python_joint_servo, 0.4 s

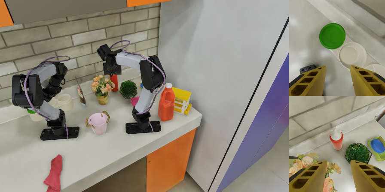R joints 41 71 62 -43 25 32, 289 -71 217, 70 4 -72, 1 -100 -4, 45. L joints -6 60 46 -75 -33 -77, 153 303 140, 7 54 -84, 95 -29 -11, 46. Camera -742 -157 848, 77 -8 -63, -10 -99 1
right.servo_j([0.720, 1.238, 1.079, -0.753, 0.443, 0.566])
right.gripper.move(0.045)
left.servo_j([-0.102, 1.056, 0.811, -1.315, -0.576, -1.340])
left.gripper.move(0.046)

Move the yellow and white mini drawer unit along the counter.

right.servo_j([0.232, 1.118, 1.224, -1.145, 0.115, 0.664])
right.gripper.move(0.046)
left.servo_j([-0.440, 0.837, 0.830, -1.412, -0.408, -1.108])
